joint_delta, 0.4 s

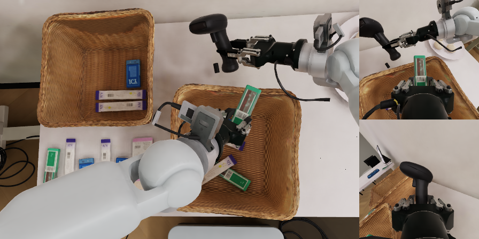R joints 9 72 -71 29 95 -15 -52, 721 10 181, 29 87 -40, 71 -48 -52, 35. L joints -28 -55 80 -101 -124 20 -29, 547 -26 217, 42 -45 -79, -50 -84 22, 34. Camera 433 45 905, 15 10 -98, 0 -99 -10

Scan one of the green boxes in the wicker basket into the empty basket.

R500500500500500500500465 L578636432563547415705495
